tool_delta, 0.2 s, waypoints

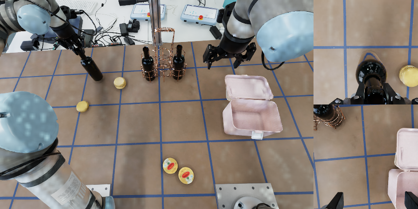R 215 444 345, 5 100 6, 100 -5 -5, 88. L -424 549 552, 0 100 1, 100 0 3, 31. Camera 789, -5 91 41, 100 5 0

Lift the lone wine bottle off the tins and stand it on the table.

L500501508500500500469
